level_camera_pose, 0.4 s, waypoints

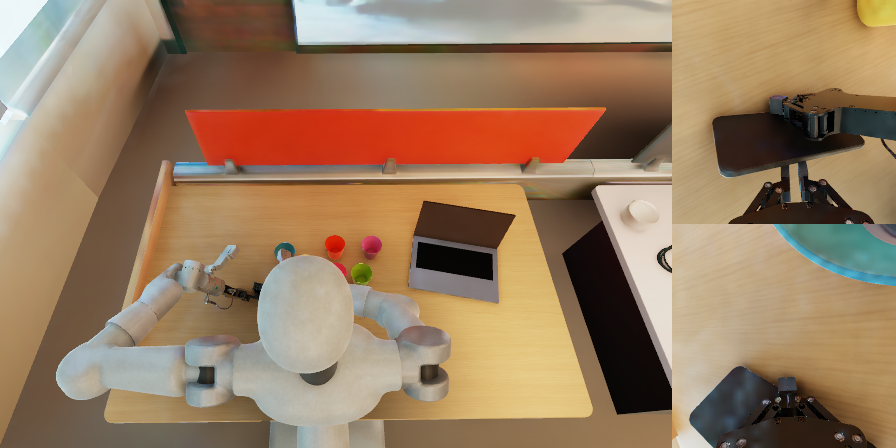R -282 1329 482, -58 79 19, 79 60 -11, 0. L -310 1269 433, 44 90 5, 88 -42 -22, 8. Camera 1341, 0 87 50, 100 0 0
R430832370442579519579560489000 L422817358544590505588458478008

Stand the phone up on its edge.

R429832368442579517579560490000 L422818359542591505589460478009
